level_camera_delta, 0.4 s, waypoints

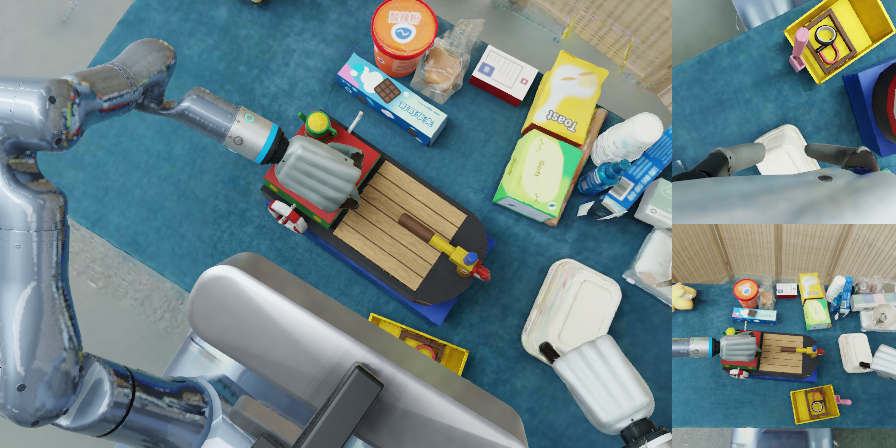R 316 842 -68, -14 99 -9, -56 0 83, 35, tips -15 100 119, -28 131 136, -31 81 85, -49 78 81, -63 79 64. L 5 870 224, 15 98 15, 72 -1 -69, 29, tips 16 98 119, 36 125 135, 29 80 71, 47 78 67, 63 84 55. Camera 1083, 0 99 17, 100 0 0

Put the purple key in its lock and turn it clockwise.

R500500500500500500506t500501499i500499500r500500500 L499499500501489501523t501498503i500504501
